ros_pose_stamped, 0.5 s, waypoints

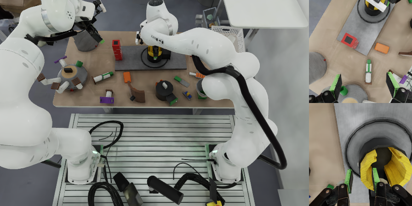R 570 2 95, -2 -1 -100, 100 7 -2, 36. L 504 287 302, 23 -29 -93, -83 -55 -3, 82. Camera -192 25 1009, 43 -2 -91, 0 -100 2
right_pose: {position: {x: 0.5696, y: 0.0018, z: 0.0954}, orientation: {x: -0.683, y: -0.730, z: 0.010, w: 0.006}}
right_gripper: {position: 0.0358}
left_pose: {position: {x: 0.5039, y: 0.2873, z: 0.3016}, orientation: {x: 0.865, y: -0.466, z: 0.171, w: 0.076}}
left_gripper: {position: 0.0818}

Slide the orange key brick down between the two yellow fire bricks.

right_pose: {position: {x: 0.5214, y: -0.0202, z: 0.1306}, orientation: {x: -0.749, y: -0.662, z: 0.009, w: 0.004}}
right_gripper: {position: 0.0702}
left_pose: {position: {x: 0.5040, y: 0.2873, z: 0.3016}, orientation: {x: 0.865, y: -0.466, z: 0.171, w: 0.076}}
